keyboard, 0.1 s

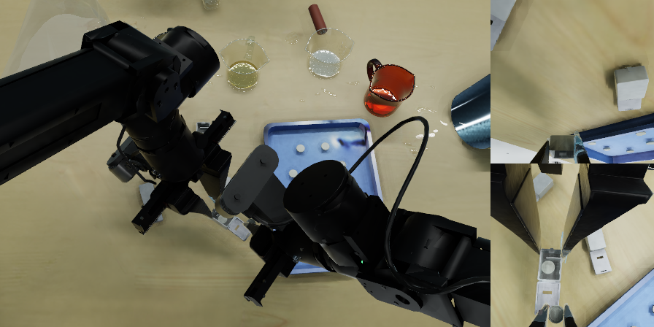R 37 644 203, -54 75 38, 56 0 83, 9. L -13 663 228, 38 88 -29, 57 2 82, 17. Camera 711, 4 92 40, 100 -4 0

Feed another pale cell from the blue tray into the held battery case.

R> a3 x5 L> x15
